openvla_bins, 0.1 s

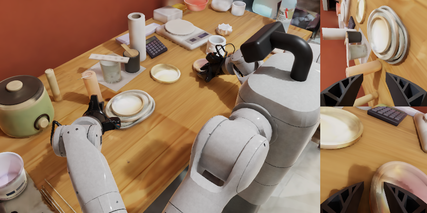R 187 -155 1328, -58 4 81, 51 -76 40, 29. L -189 21 939, 1 -23 97, -1 97 23, 44. Camera 810, 1 -73 -69

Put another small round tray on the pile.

128 129 129 128 129 129 0 128 128 128 128 128 128 126
